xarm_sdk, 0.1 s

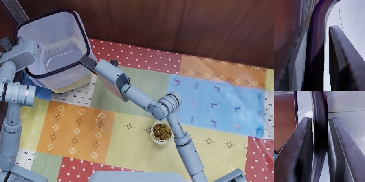R 570 175 288, 59 77 -24, -14 -19 -97, 10. L 636 407 282, 74 19 -64, 38 -91 17, 15. Camera 202 -1 1206, 28 1 -96, 2 -100 0
right.set_servo_cartesian([570.4, 175.0, 288.5, -103.7, 0.0, -37.4])
right.set_gripper_position(98)
left.set_servo_cartesian([636.2, 407.3, 282.2, 165.1, -48.4, 34.1])
left.set_gripper_position(142)

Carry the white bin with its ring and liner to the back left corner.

right.set_servo_cartesian([572.4, 185.1, 280.7, -104.0, 0.0, -37.2])
right.set_gripper_position(51)
left.set_servo_cartesian([637.7, 416.9, 273.2, 165.6, -48.2, 33.7])
left.set_gripper_position(108)
